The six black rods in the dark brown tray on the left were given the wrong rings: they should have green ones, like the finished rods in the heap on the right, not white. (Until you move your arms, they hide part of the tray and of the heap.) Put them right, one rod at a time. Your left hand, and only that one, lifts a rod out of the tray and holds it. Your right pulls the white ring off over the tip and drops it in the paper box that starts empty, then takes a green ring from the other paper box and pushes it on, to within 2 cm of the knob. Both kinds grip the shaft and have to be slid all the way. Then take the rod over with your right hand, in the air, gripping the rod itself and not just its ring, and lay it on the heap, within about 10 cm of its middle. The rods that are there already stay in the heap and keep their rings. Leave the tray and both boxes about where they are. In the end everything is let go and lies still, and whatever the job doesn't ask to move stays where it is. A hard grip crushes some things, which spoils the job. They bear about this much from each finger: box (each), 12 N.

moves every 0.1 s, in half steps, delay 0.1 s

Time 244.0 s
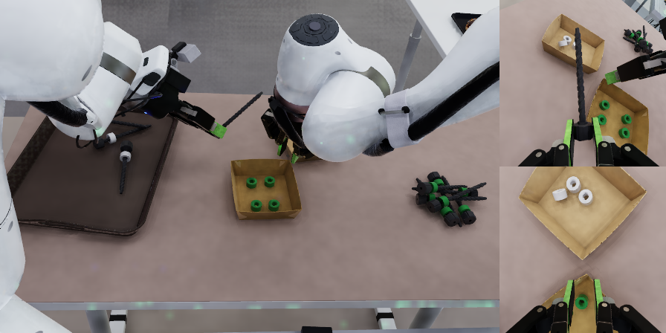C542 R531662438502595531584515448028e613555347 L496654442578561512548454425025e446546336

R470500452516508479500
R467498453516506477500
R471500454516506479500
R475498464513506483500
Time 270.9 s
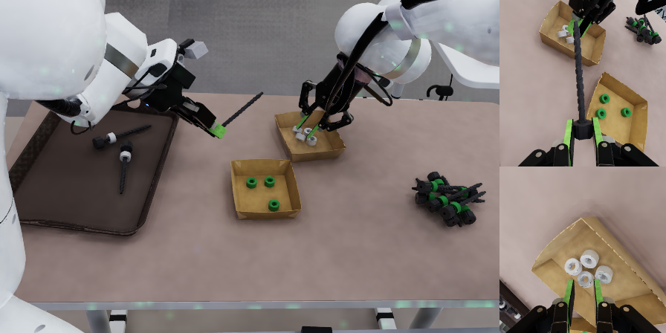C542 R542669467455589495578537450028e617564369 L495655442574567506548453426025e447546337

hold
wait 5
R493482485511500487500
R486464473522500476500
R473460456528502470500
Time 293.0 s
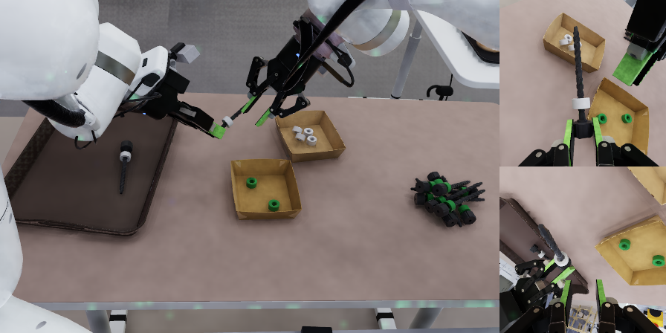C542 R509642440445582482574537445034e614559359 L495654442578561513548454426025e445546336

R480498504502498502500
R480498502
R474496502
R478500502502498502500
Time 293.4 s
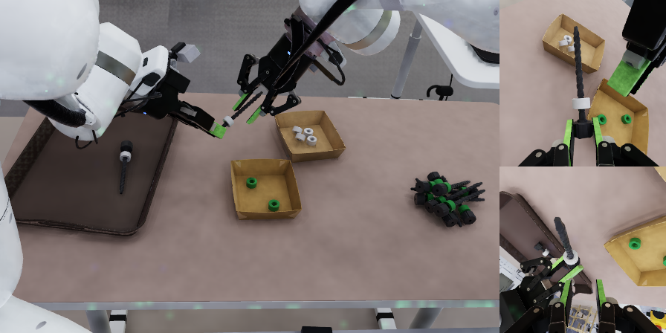C542 R505641441445581482575539446034e613560360 L495654442578561513548454426026e445546336

R484500505
R486500503
R482498503
R482498501
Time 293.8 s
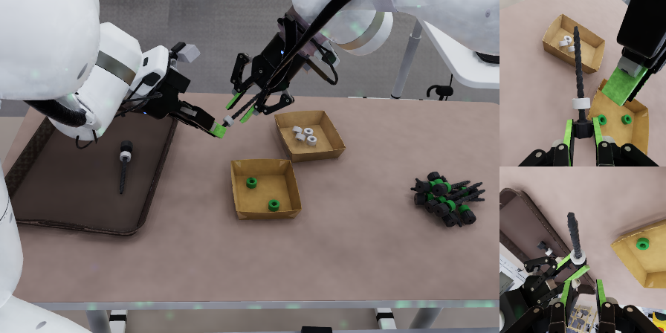C542 R502641442444581482575540447034e611562361 L495654442578561513548454426026e446546336

R488498499
R496498500
hold
hold
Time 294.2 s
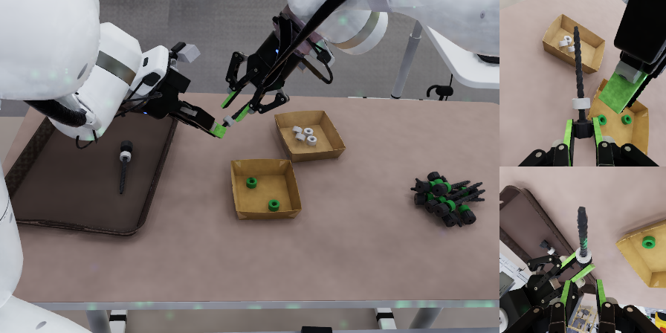C542 R500641442444581482574540447034e610563361 L496654442578561513548454426026e446546336

hold
hold
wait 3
R499524516500500504500
R497548534498500506500
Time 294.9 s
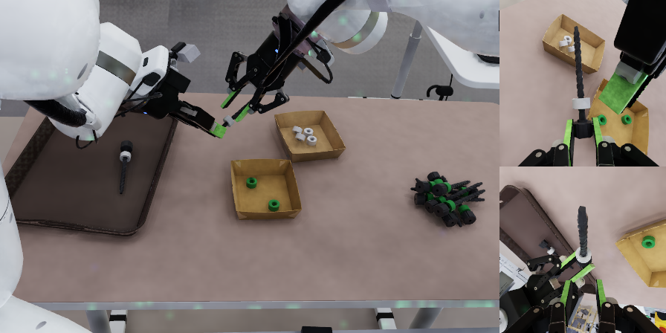C542 R500641442444581482575540447034e610564362 L496654442578561513548454426026e446546336

R495558540498500506500
R492544531498500506500
R491516511
R496508506
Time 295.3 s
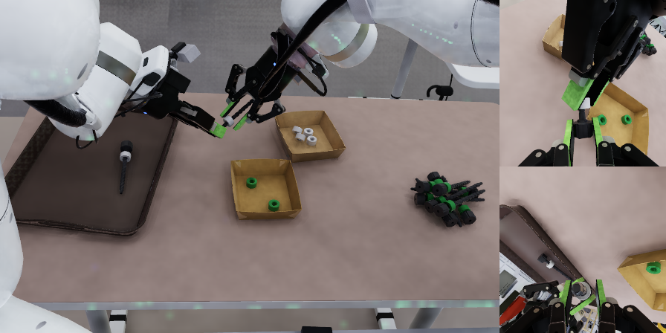C542 R499651448442579481573541446034e607569368 L496654442578561513548454426026e446546336

R498502502500500500466
R496500502500500502466
R502498504500500500469
R508496507500500500478
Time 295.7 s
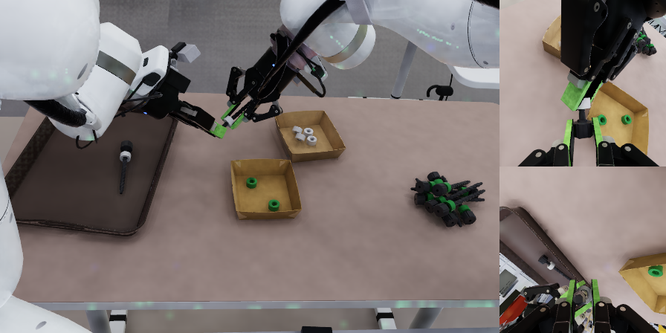C542 R499652449441579481573541446022e607570368 L496654442578561513548453426026e446546336

R524488522500500500479
R537482537500500500479
R549476546500500502479
R549476544
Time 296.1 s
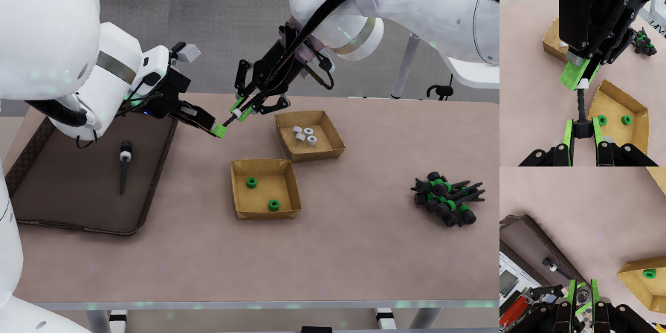C542 R504649454441579481573541446021e608570370 L496654443578561513548453426026e446546336

R547478544
R547476544
R549478544
R549478544
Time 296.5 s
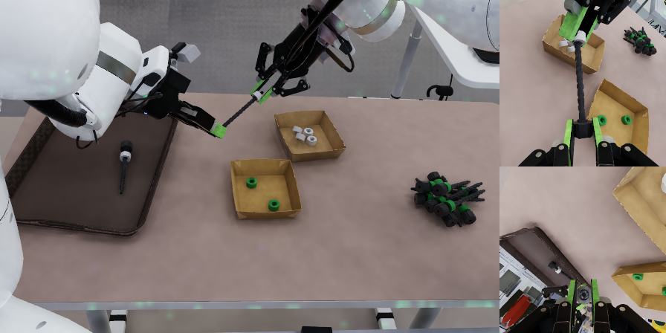C542 R514644463441578481573542445021e612570373 L496654442578561513548454426025e446546336

R550492532502498498490
R547504518504498496490
R548526498506500494490
R553534488509500493490
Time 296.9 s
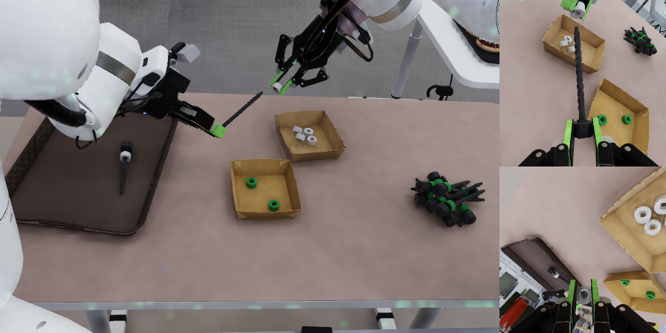C542 R524643470442580482574541446021e614571375 L495654443578561513548454426025e446546336

R558540482509500493490
R555540484509500493490
R555540484509500493490
R556540482511500493490
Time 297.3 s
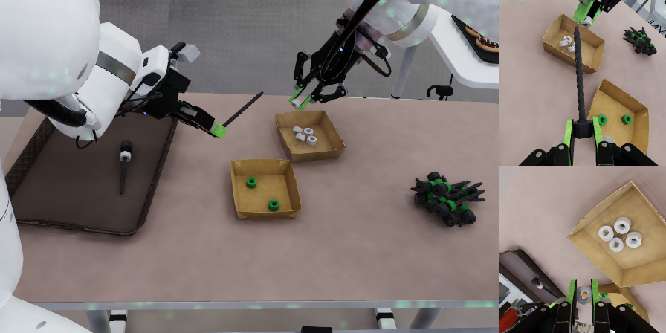C542 R536652467448584486576539449021e618564370 L496654442578561513548454426025e446546336

R550540482511498493490
R541538485508500495490
R527528490504500496490
R521524494504500496490
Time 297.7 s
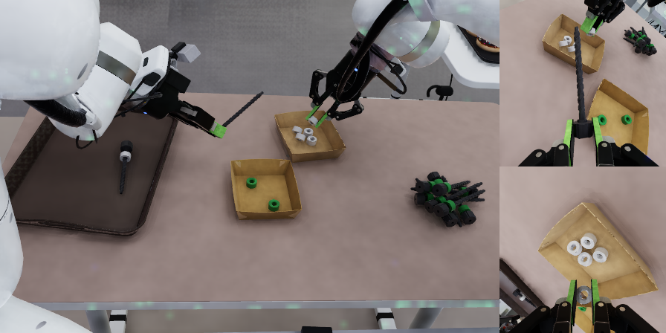C542 R546661464452587491579538451021e621561367 L496654442578561513548454426025e446546336

R516522495504500496490
R514520495504500496490
R512516495
R510512495504498498490
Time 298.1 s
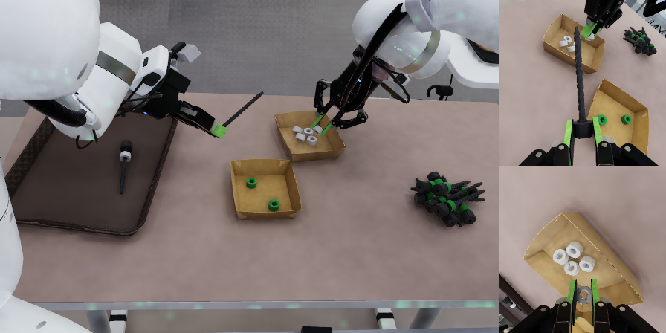C542 R549665464454589493580537452021e621560366 L496654442578561513548453426025e446546336

R510512495
R506508496
R504506496502500500514
R506508498502500500507
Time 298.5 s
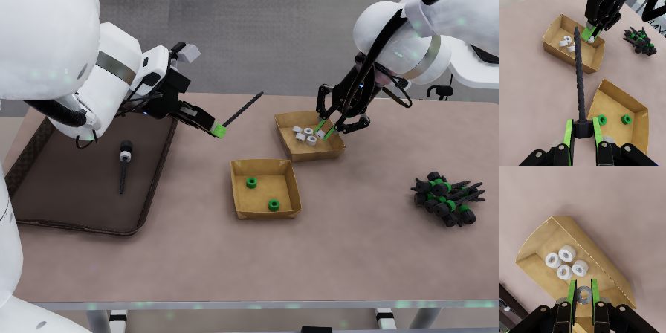C542 R551668463455589494580537453021e621560366 L496654442578561513548453426025e446546336

R506512496502500498507
R502506498
hold
hold
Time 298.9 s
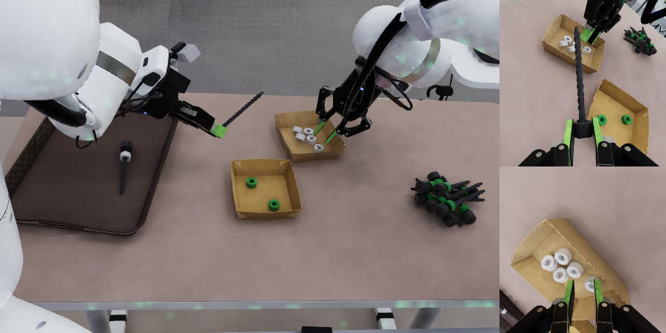C542 R551669463456590494581537454028e621560366 L496654442578561513548454426025e446546336

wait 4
R491482483511500493500
R482466467519500483500
R472462448522500478500
R478474450520500477500
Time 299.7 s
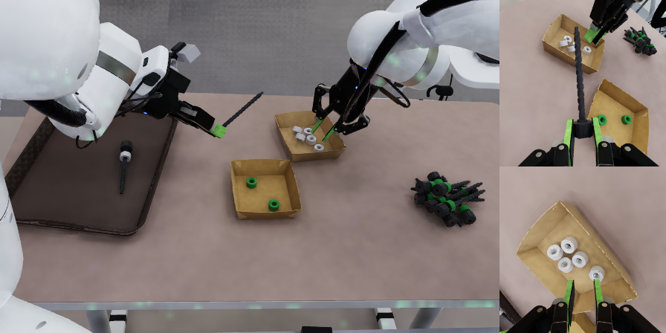C542 R549666460461592501583536457028e621557361 L496654442578561513548454426025e446546336

R483492459522500480500
R477496454522498480500
R472500446522498480500
R476500450522500478500
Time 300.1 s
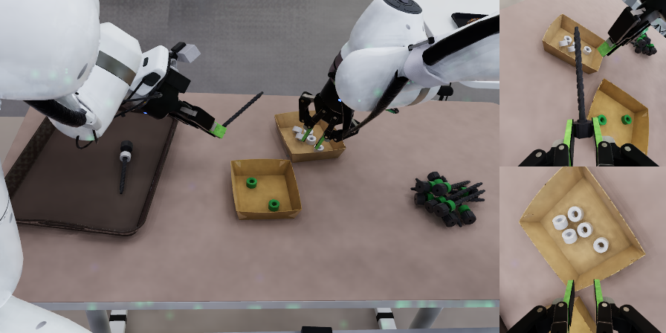C542 R543662448477596516589528464028e622552351 L496654442578561513548454426025e446546336

R476502450522502480500
R474500448522500480500
R474500450524500480500
R476500452524500478500
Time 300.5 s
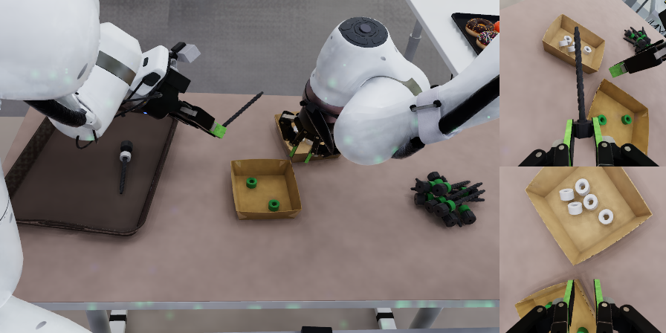C542 R537662438489595529593521468028e621551346 L496654442578561513548454426025e446546336

R476500450522500478500
R474500450522500480500
R473500458521500482500
R477502466517502483500
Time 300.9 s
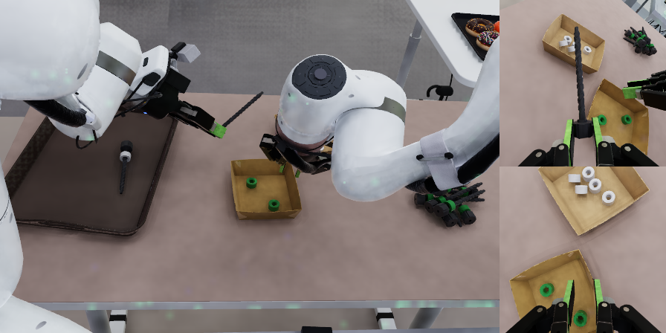C542 R530662426504589546596510473028e617551341 L496654442578561513548453426025e446546336

R482500475513502487500
R491496489509500493500
R495500490506500494500
R495500490507500492500
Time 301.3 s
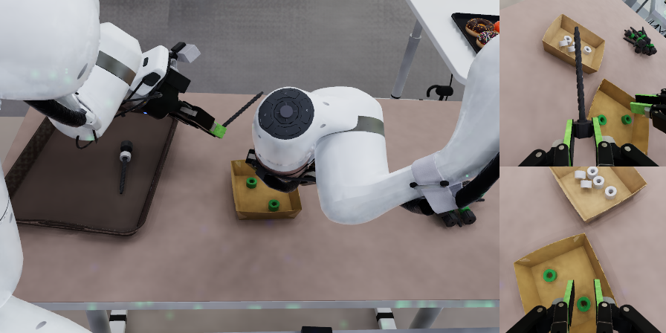C542 R527662420510584553596505473028e614552339 L496654442578561513548453426025e446546336

R489500483507500492500
R489500487506502494500
R494500494506502494500
R494500494506500494500
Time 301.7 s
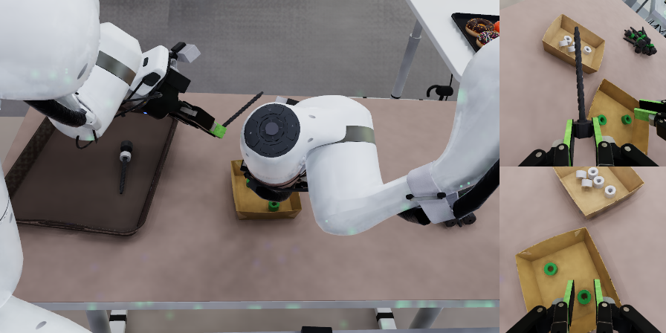C542 R525662417514581557596502473028e612553338 L496654442578561513548454426025e446546336

R491500487504500494500
R495500492
hold
hold
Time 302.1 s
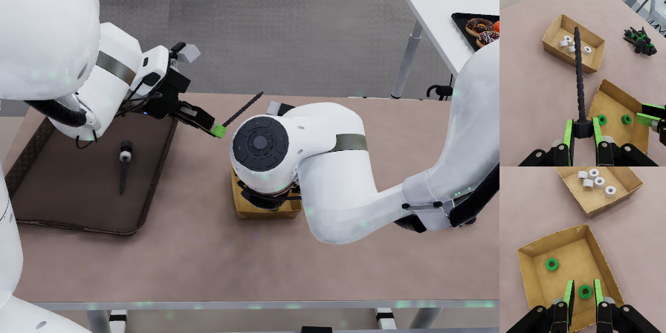C542 R524662415516579559596500474028e610554337 L496654442578561513548454426025e446546336

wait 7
R500526500502500498500
R500554502
R498558502
R498540502
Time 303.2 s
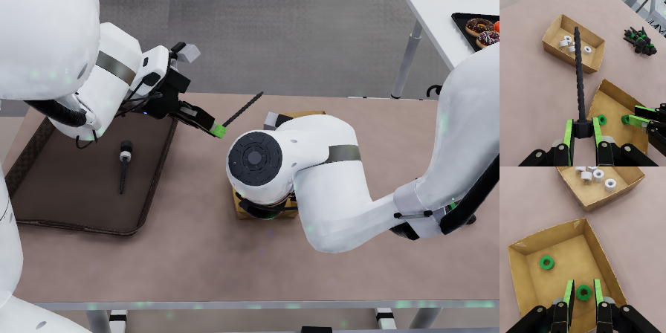C542 R524670415518579559596499473028e607555338 L496654442578561513548454426025e446546336

R500514502
R500510500
R500508502500500502472
R500502502500500502472
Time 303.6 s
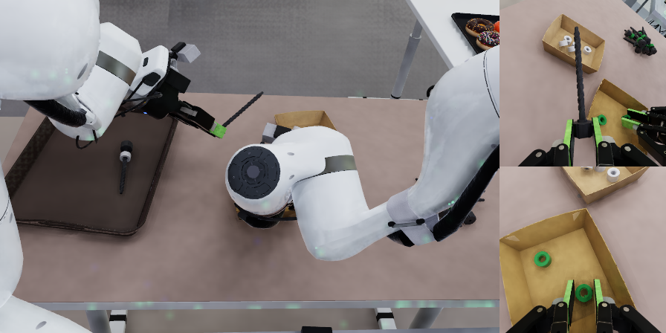C542 R524674415517579559596499473027e604557338 L496654442578561513548454426025e446546336

R500498502500498502474
R500496500500498500479
R502476500500498500479
R502456500500500500479
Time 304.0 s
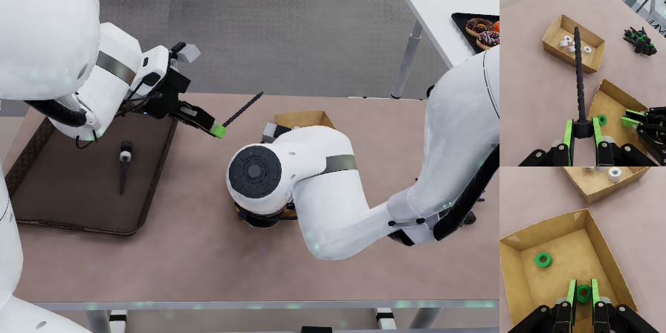C542 R524674416517579559596500473021e604557338 L496654442578561513548454426025e446546336

R503440510493502508490
R503440516487502511490
R505446535481500519490
R503454540476500522490
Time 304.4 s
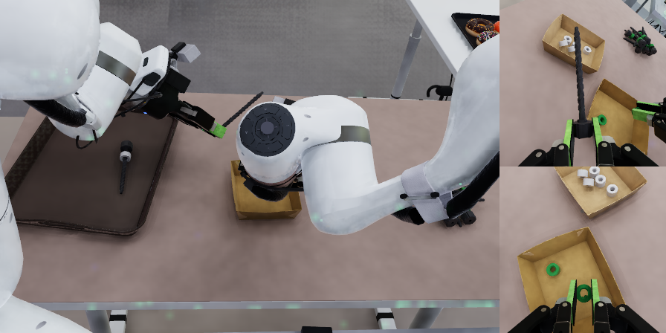C542 R524662419512583555596504472021e612553339 L496654442578561513548454426025e446546336

R502464548474500524490
R504470552474500524490
R502474556474500524490
R502476558474500524490
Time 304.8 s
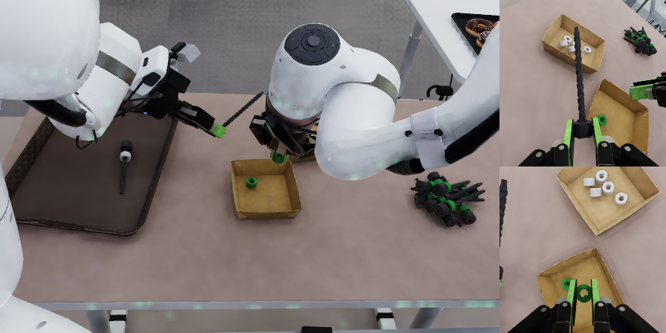C542 R525654430497592539594516469021e618551342 L496654442578561513548454426025e446546336

R500476558474500524490
R495480560474500524490
R497482562474500524490
R499480562474500524490
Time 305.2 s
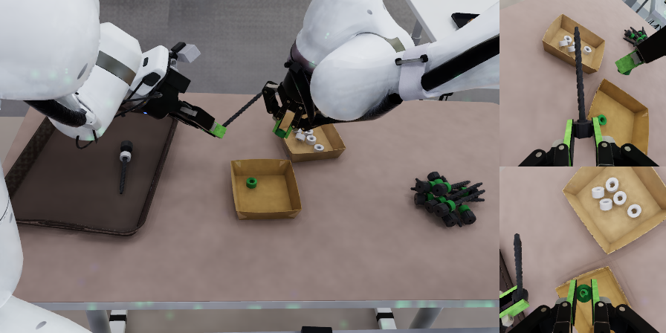C542 R526649443481596522590526464021e618553348 L496654442578561513548454426025e446546336

R497480560474500524490
R495480562474500524490
R493480562474500524490
R494482556478500522490
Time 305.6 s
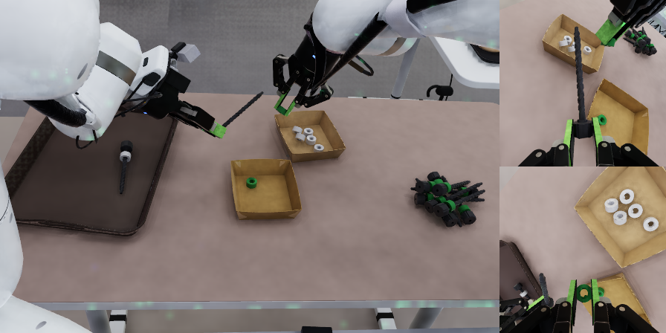C542 R526645454466594506585533458021e617556356 L496654442578561513548454426025e446546336

R495486536485500515490
R488492525485500513490
R482492521485500515490
R486494529485500515490
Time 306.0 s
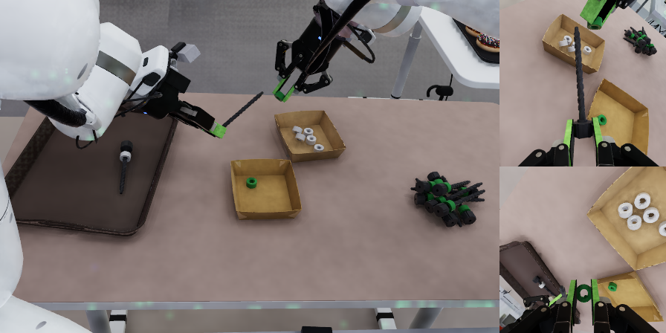C542 R525643462455589494580537452021e615562364 L496654442578561513548454426025e446546336

R492496519491500509490
R485494507493500508490
R484496503493500510490
R487500509491500509490
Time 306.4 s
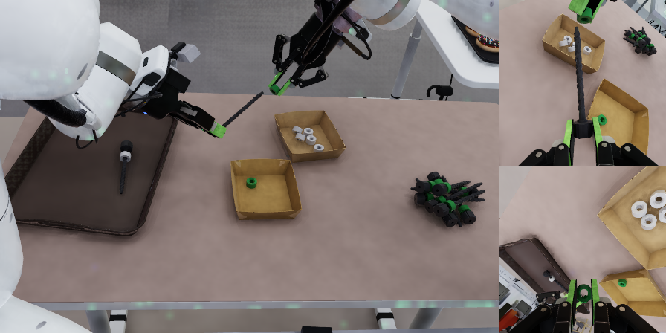C542 R522642466447584487576540449021e614567371 L496654442578561513548454426025e446546336

R489500513491500509490
R485498509491500509490
R488496505491500507490
R496498504
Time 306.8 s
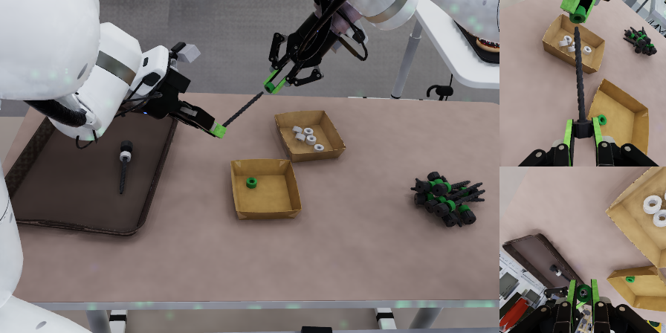C542 R520642468442579482573542446021e614570374 L496654442578561513548454426025e446546336

hold
hold
hold
hold
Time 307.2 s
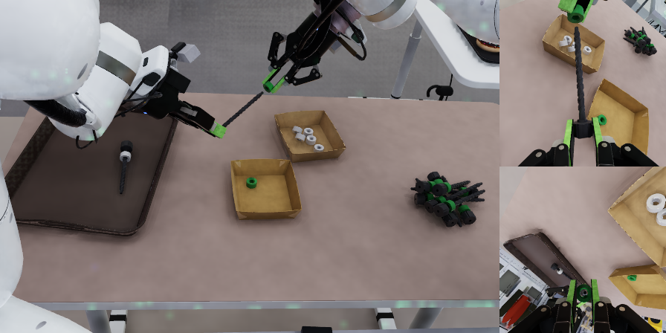C542 R519642468441579481573541446021e614571375 L496654442578561513548454426025e446546336

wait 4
R494504494
R489508489500502502490
R481510485
R479510480
R472512474
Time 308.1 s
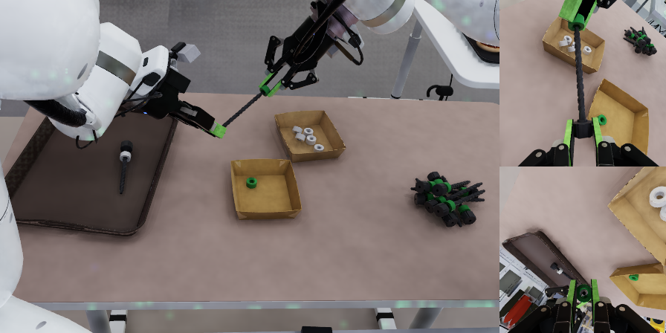C542 R517643465441578481572542445021e614570374 L496654442578561513548454426025e446546336

R468516471
R459520465
R455522460
R455522460
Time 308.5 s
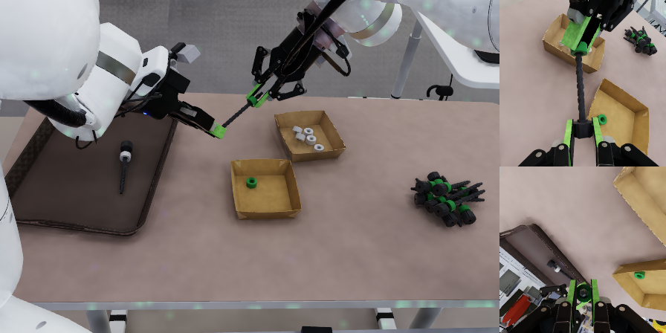C542 R510647459441578481572542445021e612569372 L495654442578561513548454426025e446546336

R457522461
R476512478
R477512482
R477510482
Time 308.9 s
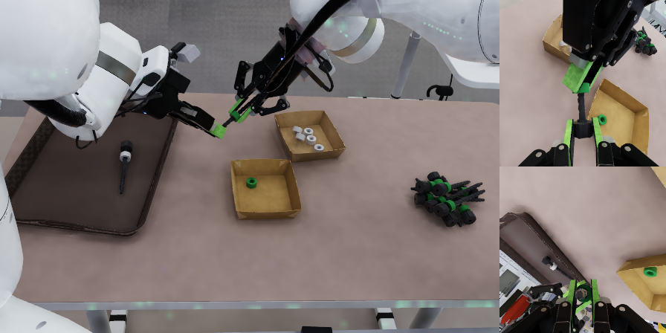C542 R503650452441578481572542445021e609569370 L495654442578561513548454426025e446546336

R472514478
R479510484
R488506493
R494504498500500500514
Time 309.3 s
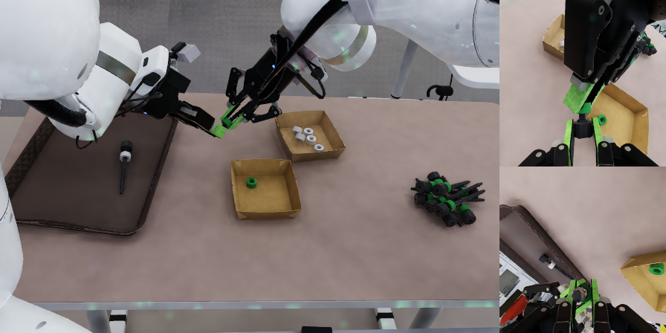C542 R499652448441578481572542445021e608569368 L496654442578561513548454426025e446546336

R494504500500500500509
R498502504504504496509
R502500506508506495500
R507496509519510487500
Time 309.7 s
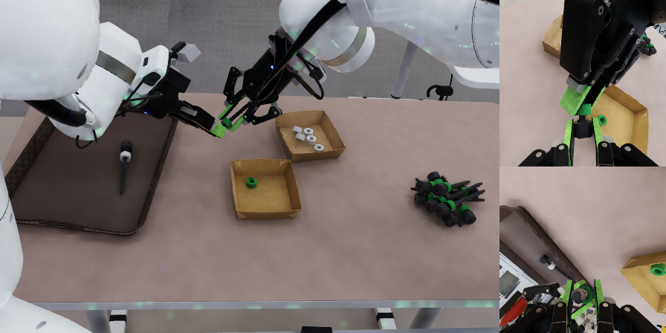C542 R498652448441579483572542445030e607568367 L496654442578561513548453426025e446546336

R513494509523512484500
R510494507519512485500
R510498507515510487500
R515498515517512485500
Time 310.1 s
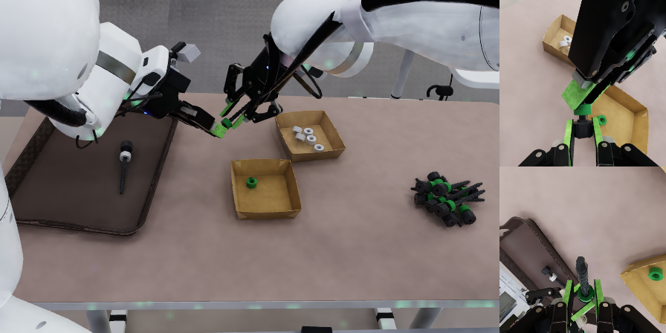C542 R500651449449586499572542445030e607565362 L496654442578561513548453426025e446546336

R511494509519512485500
R506496502515508489470
R508500505511506493470
R507500509504504496473
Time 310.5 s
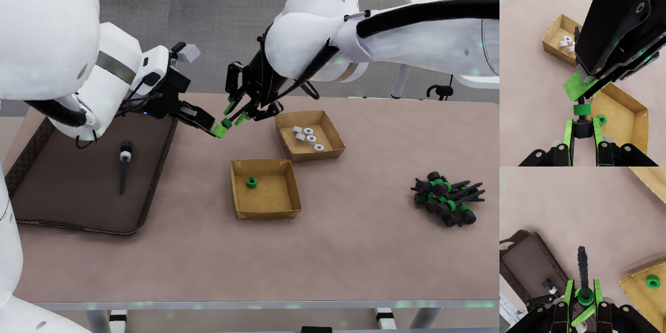C542 R502650451457589512572542445023e606563358 L496654442578561513548453426025e446546336

R502498502502502498482
R500500500500500500491
R500500500500500500492
R500500500500500500492
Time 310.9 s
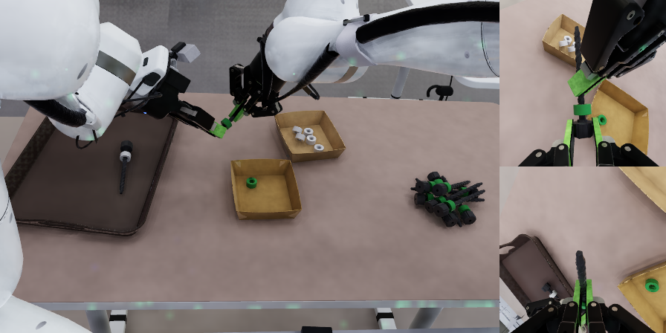C542 R502650451458590513572542445008e606563357 L496654442578561513548453426025e446546336

R500500500500500500492 L496498500500500500514
L494498498500500500510
R509494509 L475490492504502500510
R519490519496502500492 L459482487506504502500
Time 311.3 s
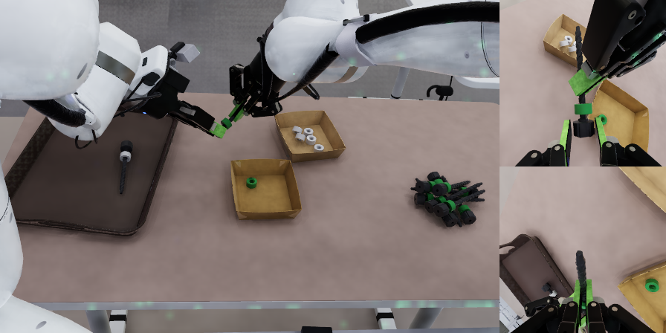C542 R502650452458590513572542445008e606563357 L495654443578561513548454425034e445545335

R538486525492502499492 L457484487514512507500
R550484526490502499492 L466492493521520512500
R559490511492502499492 L476502502523522514500
R561498495492502499492 L473500506525522516500
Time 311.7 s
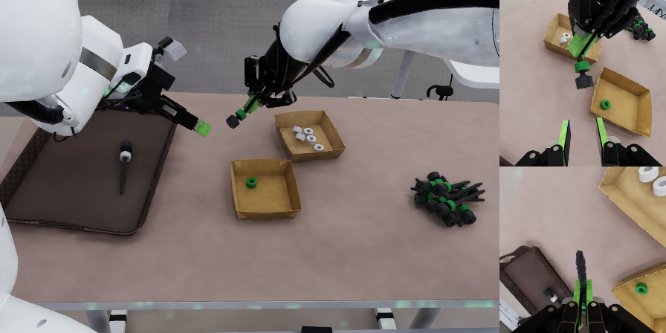C542 R511647456459591510571539441008e609561358 L487652441576564513542467416035e443544332

R562506481492504499492 L474498504525524516500
R566506481492504501492 L474500502525526514500
R568506479492502501492 L472500504523528514500
R568506479492502499492 L472500504523528514500
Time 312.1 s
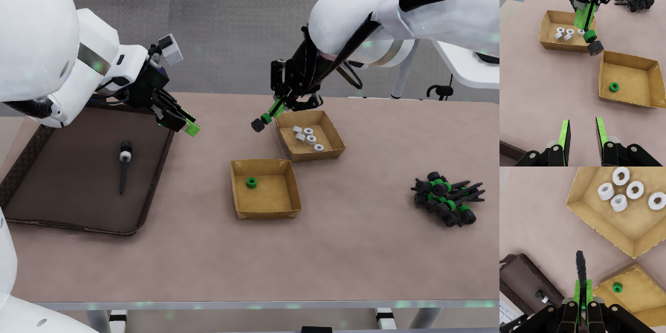C542 R524648453459591505570535437008e616557356 L482652442571569512528488405035e442544332

R566506479492502499492 L474500504521530516500
R564504479492502499492 L474502504519530515500
R568506479490504501492 L471500506517530513500
R568506479490504499492 L472500504517532513500
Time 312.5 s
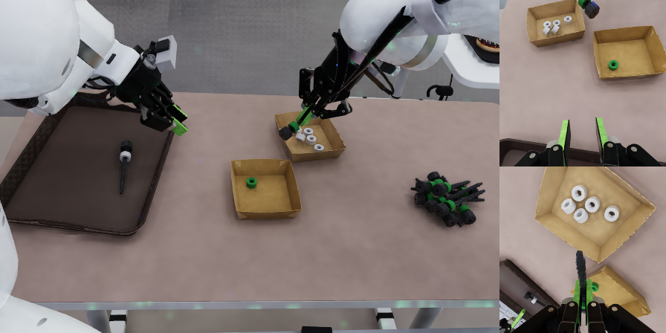C542 R538649449460591500568530433008e623552352 L476652443565575509507506400035e442545333

R566506479492502499492 L472502502515532513500
R566504479492502499492 L474500504513532515500
R568504479492504499492 L471500506511534513500
R568506481492504501492 L472500504509536513500
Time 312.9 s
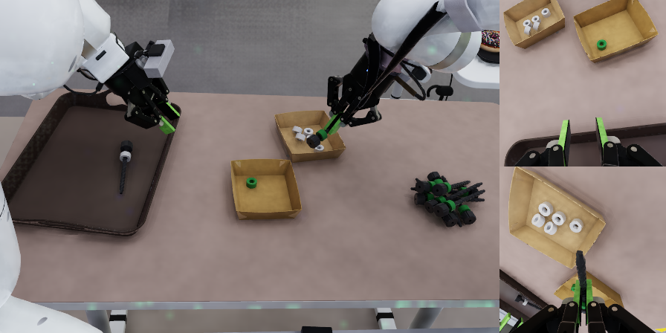C542 R551650445460592496567526430008e629550349 L472652444560580505485517403035e442545335

R564506481492502501492 L472502504509536513500
R566506479492502499492 L472502504507534515500
R566504479492502499492 L472500504505534514500
R568504479492502499492 L470500504505536514500
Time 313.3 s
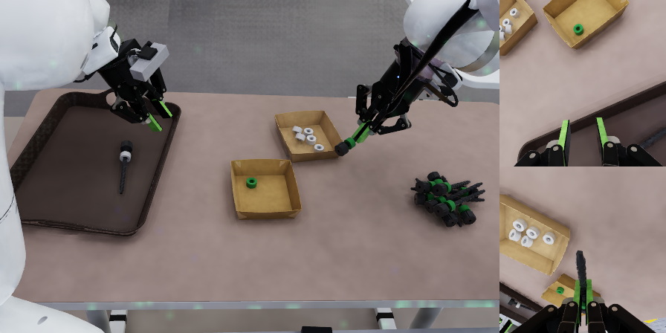C542 R565652441459591491565521427008e635547345 L467653445552585496459521411035e443547339

R568506481492502499492 L471502506503536514500
R568506481492504499492 L472504504501536514500
R566506479492504499492 L469502506501538514500
R568504479492502499492 L470500504499538512500
